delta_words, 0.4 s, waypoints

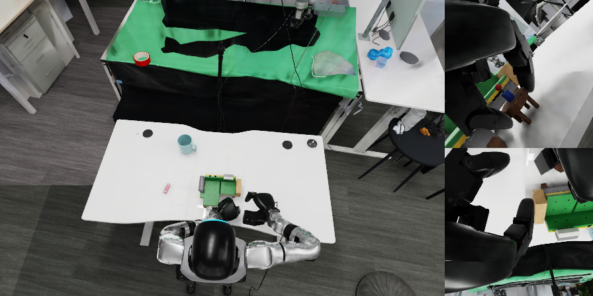R 138 1141 369, -49 87 2, -33 -21 92, 47, tips -11 55 133, -11 113 131, -48 45 63. L 44 1229 387, -9 80 59, -99 0 -16, 40, tips 5 -64 132, 4 -111 132, -40 -46 63. Camera 1255, 1 86 51, 100 -2 0

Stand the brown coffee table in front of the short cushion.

R right 0 tipaway 0 open 6t500501500i500500500 L right 3 near 4 tipnear 1 close 40t500501500i500499500
